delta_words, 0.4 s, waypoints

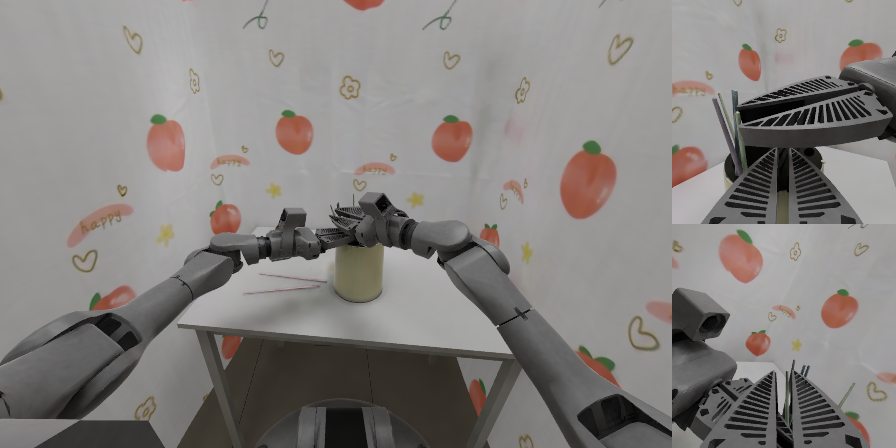R 3 325 682, -65 17 74, 63 -42 65, 18. L 46 384 680, 90 10 43, 43 1 -90, 11. Base. Camera 594, 0 46 89, 100 0 0

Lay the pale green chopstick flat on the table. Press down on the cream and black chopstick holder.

R left 6 away 6 tipaway 0 close 1 L down 2 tipaway 0 close 1 B500500500
